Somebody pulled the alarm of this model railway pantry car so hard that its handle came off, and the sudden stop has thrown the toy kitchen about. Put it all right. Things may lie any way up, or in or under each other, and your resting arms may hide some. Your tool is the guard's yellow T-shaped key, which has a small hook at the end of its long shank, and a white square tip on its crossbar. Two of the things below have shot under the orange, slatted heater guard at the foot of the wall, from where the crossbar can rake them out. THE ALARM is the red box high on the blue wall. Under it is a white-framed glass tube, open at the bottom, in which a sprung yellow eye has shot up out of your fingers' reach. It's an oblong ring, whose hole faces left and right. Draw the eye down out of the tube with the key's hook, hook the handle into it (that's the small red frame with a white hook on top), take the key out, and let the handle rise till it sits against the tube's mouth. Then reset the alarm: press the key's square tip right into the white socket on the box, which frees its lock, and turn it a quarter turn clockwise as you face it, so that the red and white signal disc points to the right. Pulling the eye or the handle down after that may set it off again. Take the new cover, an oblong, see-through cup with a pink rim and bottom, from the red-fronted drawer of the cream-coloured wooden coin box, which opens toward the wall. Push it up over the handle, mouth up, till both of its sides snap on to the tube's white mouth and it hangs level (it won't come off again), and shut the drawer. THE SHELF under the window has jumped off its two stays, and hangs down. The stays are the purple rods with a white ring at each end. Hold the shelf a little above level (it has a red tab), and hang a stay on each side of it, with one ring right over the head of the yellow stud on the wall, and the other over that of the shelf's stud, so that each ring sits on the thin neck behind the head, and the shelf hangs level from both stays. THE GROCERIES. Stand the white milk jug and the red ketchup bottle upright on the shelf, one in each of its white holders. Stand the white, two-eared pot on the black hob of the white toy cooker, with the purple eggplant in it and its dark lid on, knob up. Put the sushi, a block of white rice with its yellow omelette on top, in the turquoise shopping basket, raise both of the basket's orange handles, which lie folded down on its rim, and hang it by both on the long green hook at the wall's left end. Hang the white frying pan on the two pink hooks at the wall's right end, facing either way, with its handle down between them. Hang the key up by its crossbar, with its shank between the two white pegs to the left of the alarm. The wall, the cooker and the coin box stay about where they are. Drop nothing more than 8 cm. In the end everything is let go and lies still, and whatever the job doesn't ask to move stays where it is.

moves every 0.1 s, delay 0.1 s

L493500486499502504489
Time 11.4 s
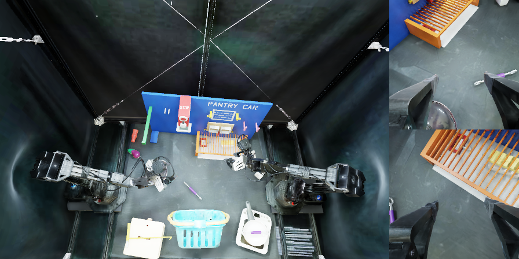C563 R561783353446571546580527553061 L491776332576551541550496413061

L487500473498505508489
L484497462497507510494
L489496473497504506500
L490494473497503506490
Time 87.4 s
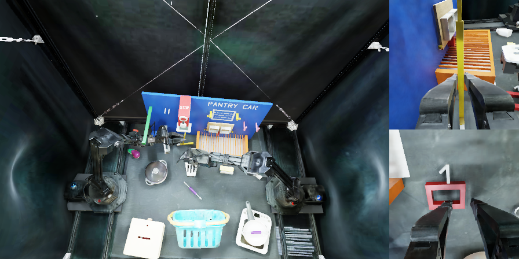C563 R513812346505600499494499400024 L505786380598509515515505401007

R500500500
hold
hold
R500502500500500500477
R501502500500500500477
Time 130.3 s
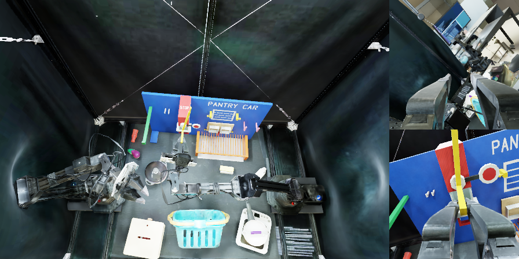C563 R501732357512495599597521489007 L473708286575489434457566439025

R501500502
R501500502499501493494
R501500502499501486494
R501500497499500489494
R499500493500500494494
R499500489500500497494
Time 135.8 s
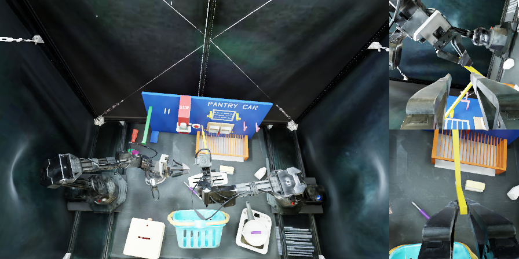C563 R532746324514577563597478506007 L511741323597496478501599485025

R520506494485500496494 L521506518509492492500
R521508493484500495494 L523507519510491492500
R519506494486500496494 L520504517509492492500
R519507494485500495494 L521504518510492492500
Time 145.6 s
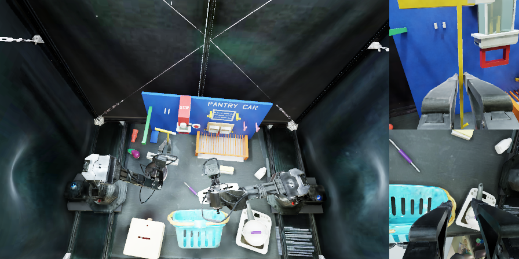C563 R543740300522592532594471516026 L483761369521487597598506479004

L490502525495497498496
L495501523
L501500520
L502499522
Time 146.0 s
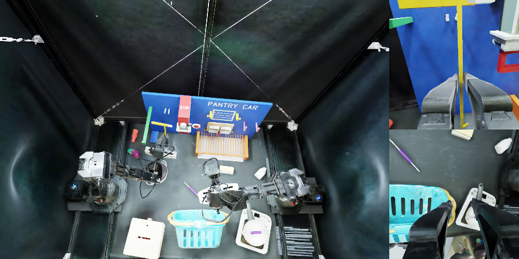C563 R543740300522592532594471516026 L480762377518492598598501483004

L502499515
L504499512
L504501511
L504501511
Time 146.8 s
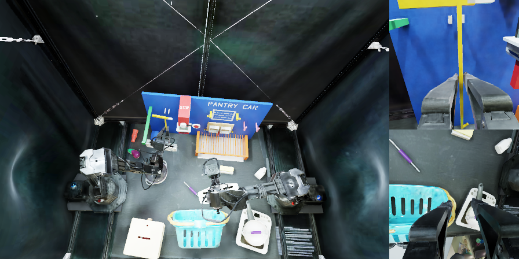C563 R543740300522592532594471516026 L480762386517492598598500483004

L502500507
L502500505
L502501503
L502501501
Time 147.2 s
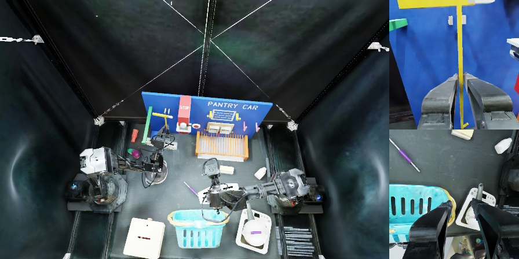C563 R543740300522592532594471517026 L480762388517492598598500483004

L502501501
L502501501
L502501501
hold
hold
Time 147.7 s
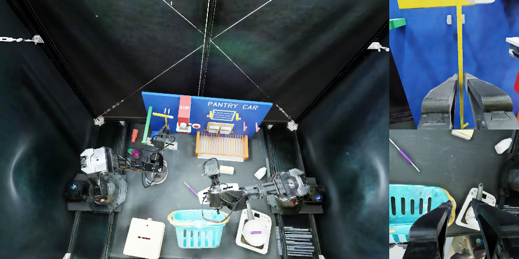C563 R543740300522592532594471517026 L481762388518492598598501482004

hold
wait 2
L500500505
L500501510
L499501515
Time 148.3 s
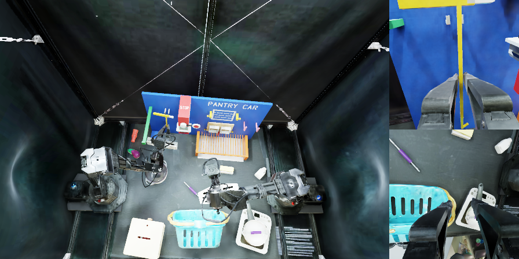C563 R543740300522592532594471517026 L481762390518492598598501482004

L500502515
L500501515
L501501515
L501500510
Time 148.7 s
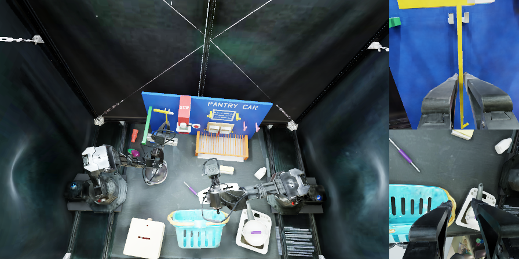C563 R543740300522592532594471517026 L481763395518492598598501482004

L501500508
L502500507
L501499506
L500500504
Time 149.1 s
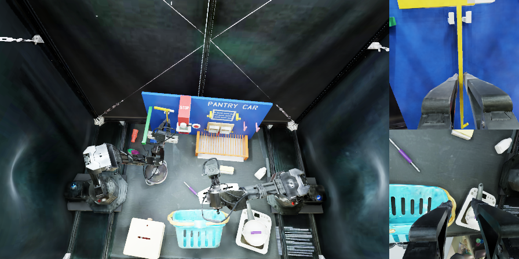C563 R543740300522592532594471517026 L481763398518492598598501482004

hold
L500503500
L501506500
L500505500
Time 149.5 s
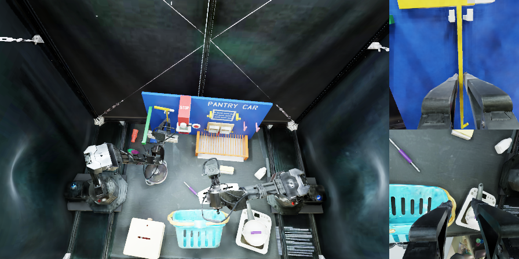C563 R543740300522592532594471517026 L481764398518493598598501482004

L500504500
L499505500
L499504500
hold
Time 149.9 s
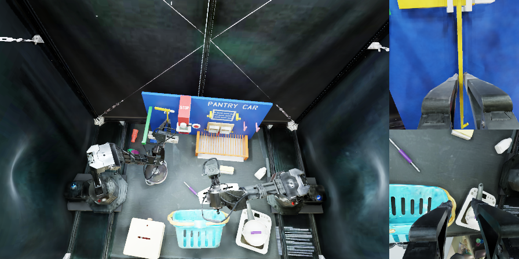C563 R543740300522592532594471517026 L482766398518492598598501482004

L498501500500500500520
L499501499500500500520
L498501499500500500514
hold
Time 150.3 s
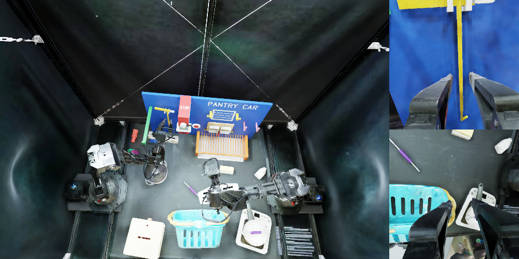C563 R543740300522592532594471517026 L482766398518492598598501482022

hold
hold
hold
hold
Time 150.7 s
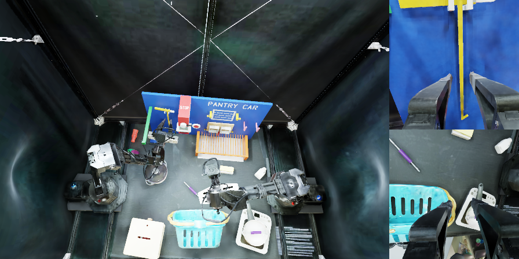C563 R543740300522592532594471517026 L481766398518492598598501482022

hold
hold
hold
hold
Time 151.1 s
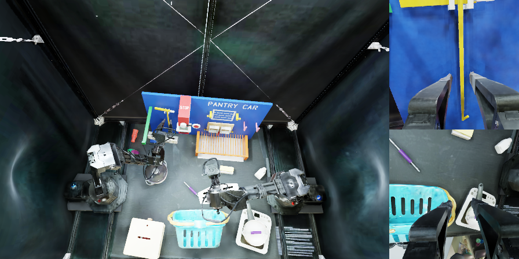C563 R543740300522592532594471517026 L481766398518492598598501482022

hold
hold
hold
hold
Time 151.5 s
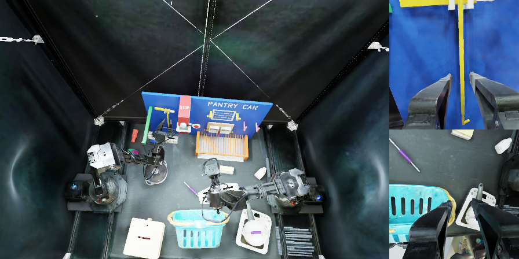C563 R543740300522592532594471517026 L481766398518492598598501482022

hold
hold
hold
hold
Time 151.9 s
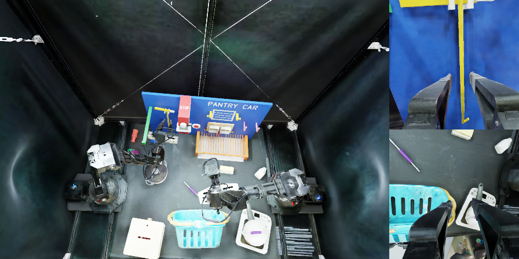C563 R543740300522592532594471517026 L481766398518492598598501482022

hold
hold
hold
hold
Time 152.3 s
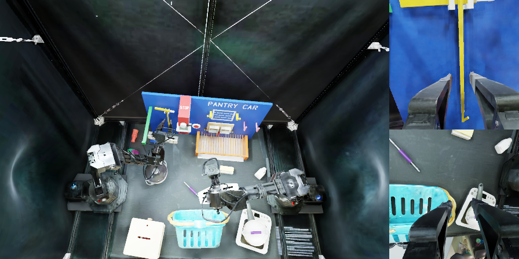C563 R543740300522592532594471517026 L481766398518492598598501482022

hold
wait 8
R510508494499493502500 L499501493
R520517487498485503500 L498501486
R518512488498487503500 L498501487
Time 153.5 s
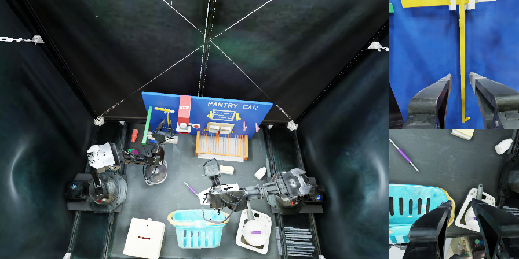C563 R544743300521592533594472520026 L481766397518492598598501482022

R521512487498485504500 L497501483
R526517487499483504500 L495503477
R519512490499487503500 L496502482
R521514487499485503500 L496503478
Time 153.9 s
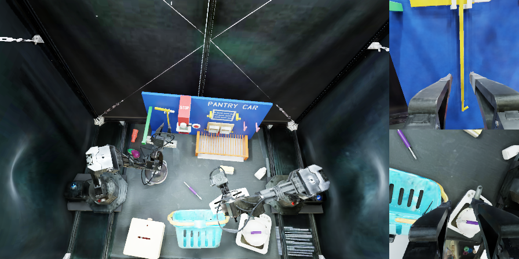C563 R552748294509594533589478540026 L480767390519492598598500481022

R525519487499483503500 L493503474
R519514490499487503500 L496503479
R520515488499486503500 L498501489
R524519488499483503500 L497502498
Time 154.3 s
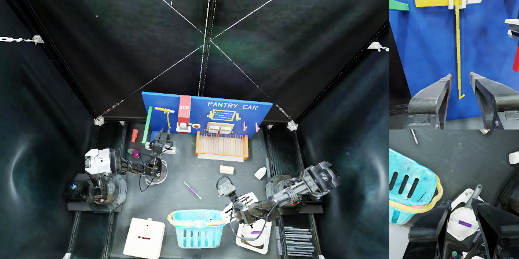C563 R559753290500595533582481554026 L479767384519492598598500481022

R519515490499486502500 L497502500
R521517488499485502500 L498502500
R524520487499483503500 L498501500
R519516489500487502500 L498502500
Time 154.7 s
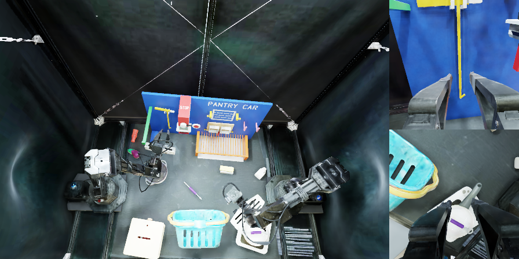C563 R567759285491595530572486568026 L479767384519492598598500481022

R520517488500485503500
R524521488500483503500
R518516490500486502500
R520518488500485502500
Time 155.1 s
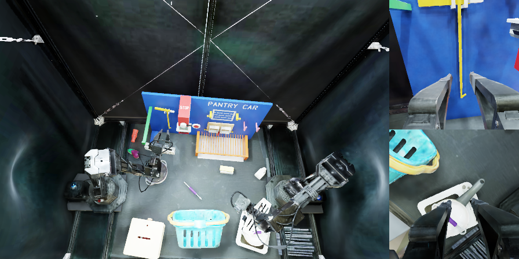C563 R574764280481595526559490580026 L478767384518492598598501482022

R523522488499483503500
R519518489500486502500
R520518488500485502500
R524522488500483502500
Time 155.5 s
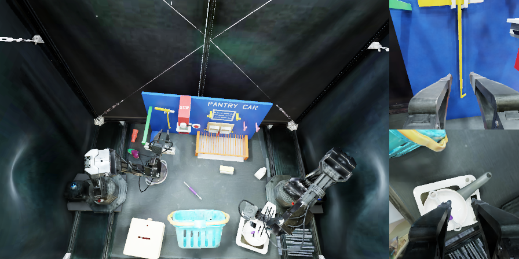C563 R581769277474594521545493589026 L478767384518492598598501482022

R519518489500487502500
R520519488500486502500
R523522488500484503500
R519518490500487502500
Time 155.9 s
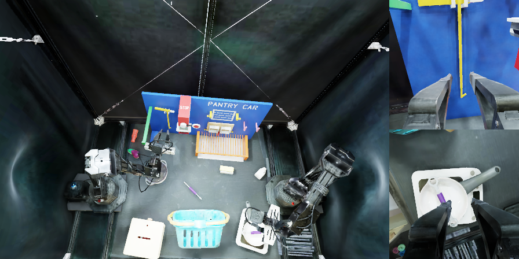C563 R587774273468594515531496595026 L478767384518492598598501482022

R519518490501487502500
R517519492501488502500
R519519490501486502500
R513514494501491501500
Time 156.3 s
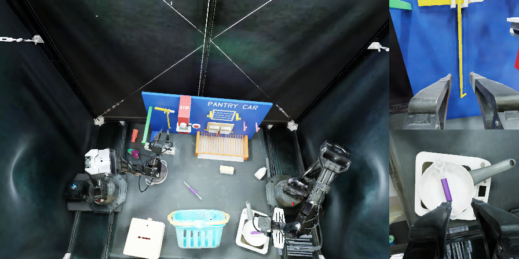C563 R595779268462592507513498599026 L478767384518492598598501482022

R510512496501493501500
R510512497501493501500
R510512496501493501500
R509511496501494501500
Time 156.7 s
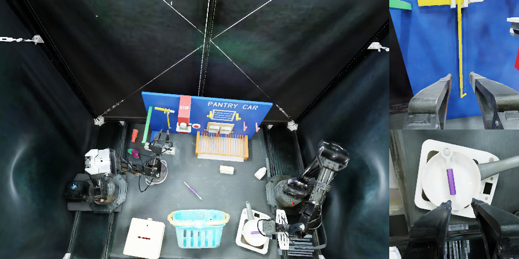C563 R598782266461592503506499600026 L478767384518492598598501482022

R507510498502495501500
R507510499502495500500
R507510499502495500500
R507510499502495501500
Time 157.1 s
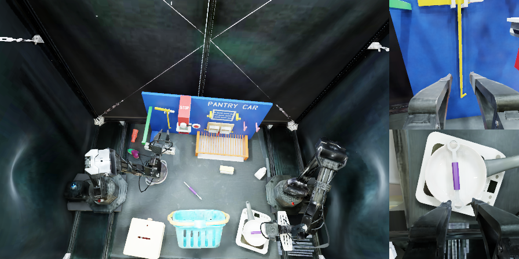C563 R600783265459591501500499600026 L478767384518492598598501482022

R505509500502496500500
R503507501
R501506503
R501506503
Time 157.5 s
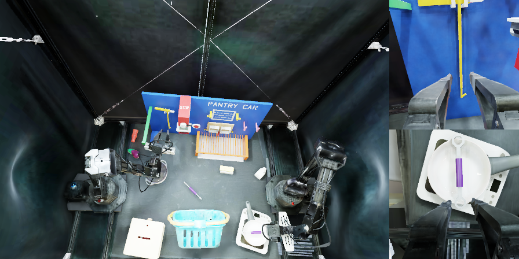C563 R601784264459591499497500600026 L478767384518492598598501482022

R501505503
R501505503
R500505503
R500504502
R500502501
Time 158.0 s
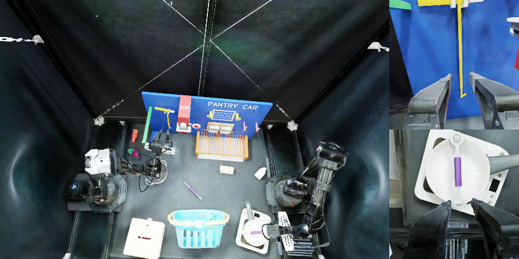C563 R602786264459591500496499600026 L478767384518492598598501482022

hold
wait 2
R495510499
R491518498500500501500
R490520497
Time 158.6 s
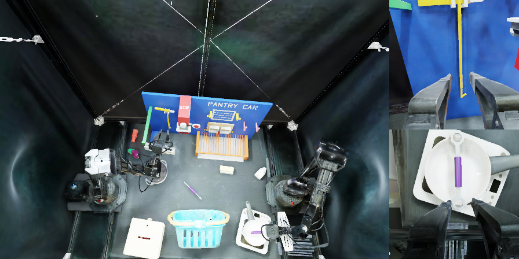C563 R601788264459591500495498600026 L478767384518492598598501482022

R492515498
R494512499
R494511500
R494510500
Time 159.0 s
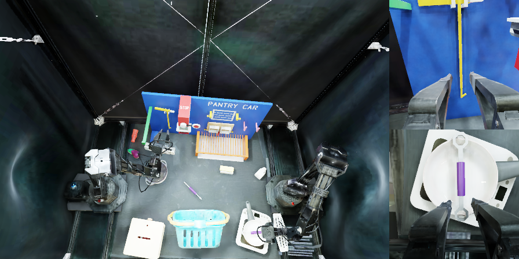C563 R598794263458591500495497600026 L478767384518492598598501482022

R495509500
R495508501
R497506501
R497505501
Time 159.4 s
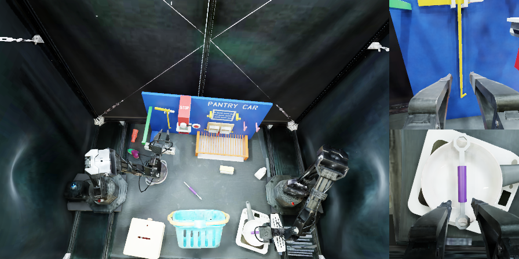C563 R597796263458591500495497600026 L478767384518492598598501482022

R497506500
R497505501
R498503501
hold
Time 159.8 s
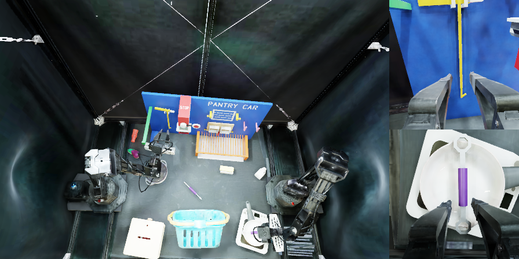C563 R596798263458591500495497600026 L478767384518492598598501482022

hold
hold
R500500501499501500475
R500500500499501500475
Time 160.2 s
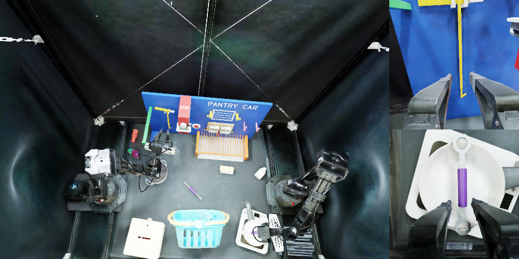C563 R596798263458591500495498600013 L478767384518492598598501482022

R499500500499501501488
R500499500499501500490
R500500500500500500490
R500500500500500500490
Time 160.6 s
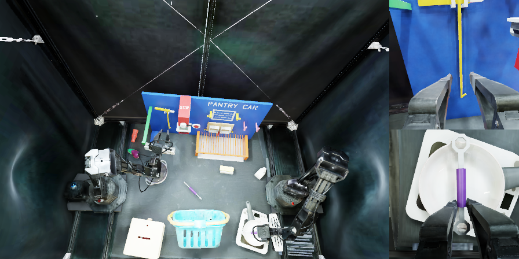C563 R596798263458591500497498600011 L478767384518492598598501482022

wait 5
L510494491502502503500
L520487481503504507500
L528482473504506509500
L523483478503505505500
L522482479503504504500
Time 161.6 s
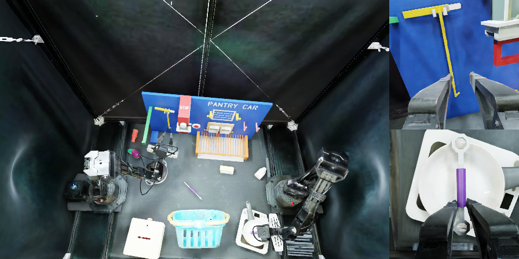C563 R596798263458591500497498600011 L484765378524491597597512477022

L524480477504504505500
L529477472504506506500
L522482478503505504500
R500485502 L522482479503505504500
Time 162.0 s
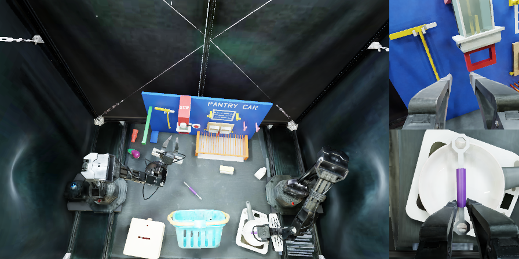C563 R596798263458591500497498600011 L493760369531489594593523472022

R499470503 L525481476503505505500
R498458501498501500491 L530479471504506507500
R498467498 L523483477502505504500
R492472507496503497491 L522484478502505504500
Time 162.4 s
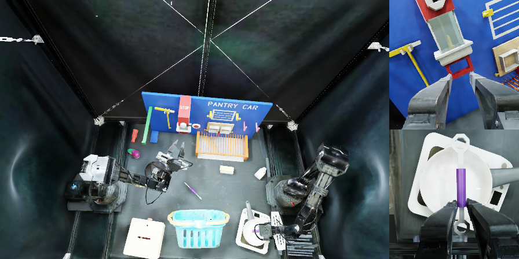C563 R596789265459591501497498600011 L501755361538489592588534468022

R487473516495504495491 L525484475503505505500
R481470523493507494491 L530482470504506507500
R486477516493505495491 L524487476502505505500
R486478516493505495491 L524490476502505505500
